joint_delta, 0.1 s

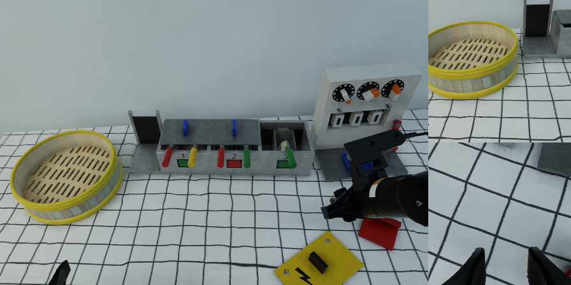R joints 17 89 -40 0 12 0, 337 -197 66, 53 14 -84, 29 -96 2, 28. L joints 2 -1 0 -6 19 6, 178 292 165, 96 -2 -27, -3 -100 -2, 100. Camera 5 20 564, 71 3 -70, -1 -100 -5

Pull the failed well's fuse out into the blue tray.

R423555547490189503501
